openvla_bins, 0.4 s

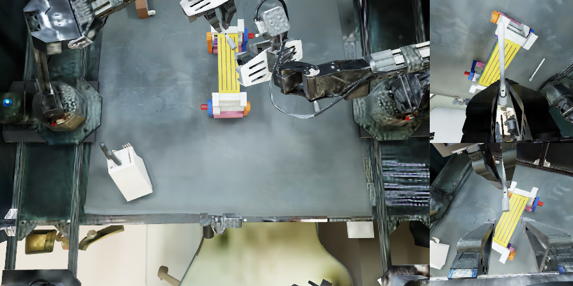R 69 -206 809, -49 -47 73, 85 -44 29, 38. L 17 -275 848, 14 31 94, 86 -50 3, 6. Camera 1039, -1 -18 -98

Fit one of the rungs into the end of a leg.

122 123 137 128 128 128 146 128 128 128 128 128 128 0
